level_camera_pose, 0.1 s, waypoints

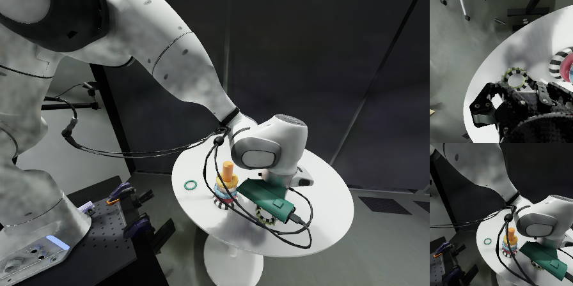R 174 441 296, -1 100 -1, -66 0 75, 63. Camera 488, 0 47 88, 100 0 0
R544610324499600499434500575063

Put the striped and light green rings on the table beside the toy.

R544615324499600500433499575022
